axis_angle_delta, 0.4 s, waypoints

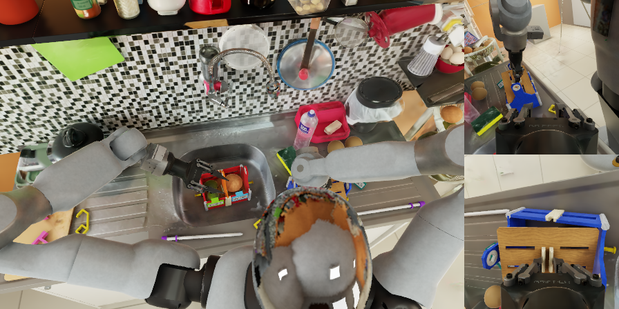R 384 -161 205, 30 -28 -91, -12 94 -33, 20. L 288 154 341, -2 -87 -49, -95 17 -26, 39. Camera -108 80 1127, 54 7 -84, 12 -99 0

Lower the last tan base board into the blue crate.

right position: -0.3 -0.6 -5.2; rotation: 0.99 0.17 -0.01 12.4; gripper: 0.8
left position: 0.0 0.0 0.0; rotation: -0.95 -0.01 0.31 0.1; gripper: 3.9
